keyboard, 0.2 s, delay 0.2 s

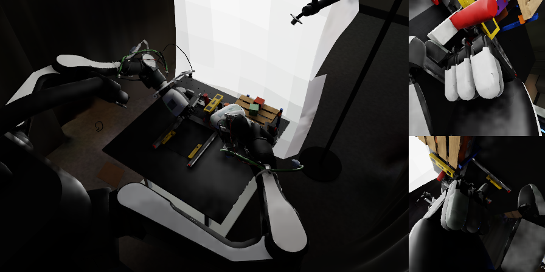R 69 766 605, -33 94 -9, 27 0 -96, 52, tips 35 109 72, 37 33 78, 23 74 6, 39 72 -7, 54 70 -19. L -35 856 893, 32 81 49, 40 35 -85, 0, tips 36 -86 70, 35 -60 71, 19 -74 13, 34 -73 -1, 49 -73 -14. Camera 899, 0 77 64, 100 0 0

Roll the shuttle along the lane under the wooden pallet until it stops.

R> z5 L> d2 r1 s1
